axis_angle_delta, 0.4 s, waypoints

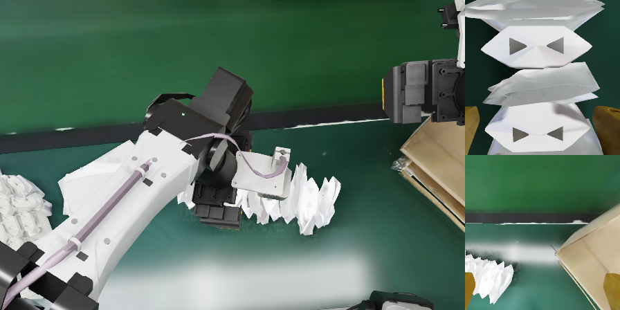R 275 -255 300, 47 1 -88, 0 -100 -1, 94. L 230 -16 86, -9 -33 -94, -97 24 1, 85. Camera 59 9 804, 30 -3 -95, -9 -100 0

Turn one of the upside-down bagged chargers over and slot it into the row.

right position: 0.0 0.0 0.0
left position: -0.1 0.0 -0.1; rotation: 0.01 0.69 0.72 0.6; gripper: 6.6
